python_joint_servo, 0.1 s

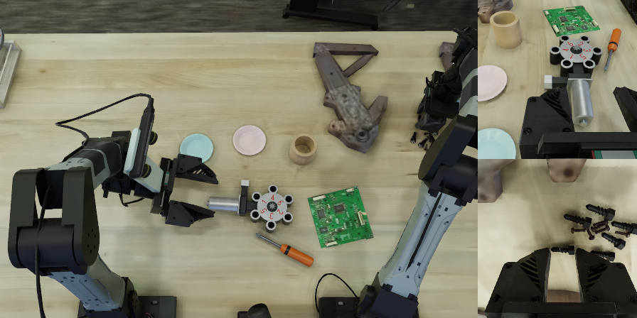R joints -22 144 133 -79 0 83, 452 -424 12, 0 1 -100, -97 26 0, 30. L joints 2 103 50 -58 71 112, 232 78 87, -8 -95 -31, -100 9 1, 58. Camera -14 7 893, 38 1 -93, 1 -100 -1
right.servo_j([-0.386, 2.510, 2.316, -1.374, -0.005, 1.449])
right.gripper.move(0.030)
left.servo_j([0.037, 1.802, 0.869, -1.019, 1.233, 1.961])
left.gripper.move(0.058)

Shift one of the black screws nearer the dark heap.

right.servo_j([-0.386, 2.529, 2.342, -1.388, -0.001, 1.440])
right.gripper.move(0.023)
